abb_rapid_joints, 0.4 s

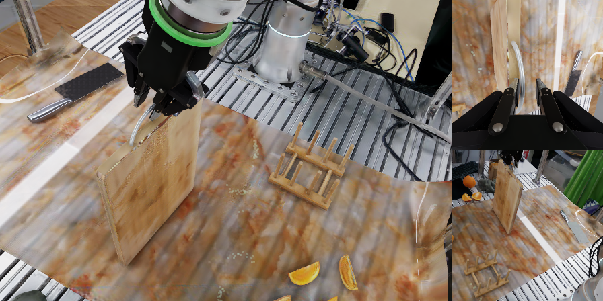R joints 40 -16 -25 86 -13 4 19, 631 -16 366, -1 -35 -94, -4 -93 35, 22. Camera 941 235 771, -58 -22 -79, -47 88 10
MoveAbsJ [39.7,-16.2,-24.8,85.5,-13.2,4.2,19.1], vmax, fine, tool0;
g_MoveTo 21.8;

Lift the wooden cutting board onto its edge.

MoveAbsJ [33.8,-13.6,-26.0,85.6,-4.3,6.2,12.9], vmax, fine, tool0;
g_MoveTo 10.4;
